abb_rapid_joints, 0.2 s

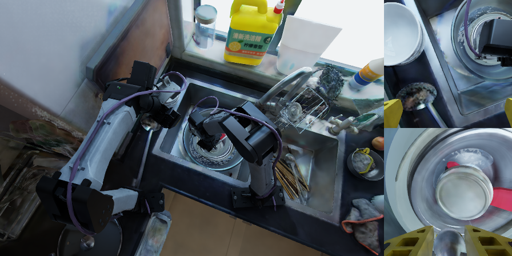R joints 35 119 54 -28 7 -11, 248 -78 106, 2 -13 -99, 72 -68 11, 27. L joints -17 84 74 -59 12 26, 306 102 373, 28 -30 -91, -71 -70 1, 94. Camera -6 16 969, 37 -1 -93, -6 -100 -1
T_ROB_R: MoveAbsJ [35.5,119.2,53.9,-28.2,7.0,-10.8], vmax, fine, tool0;
T_ROB_R: g_MoveTo 27.0;
T_ROB_L: MoveAbsJ [-17.2,84.0,74.5,-59.0,11.6,26.0], vmax, fine, tool0;
T_ROB_L: g_MoveTo 94.2;

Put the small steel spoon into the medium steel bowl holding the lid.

T_ROB_R: MoveAbsJ [35.7,125.3,57.0,-26.7,6.5,-10.5], vmax, fine, tool0;
T_ROB_R: g_MoveTo 23.4;
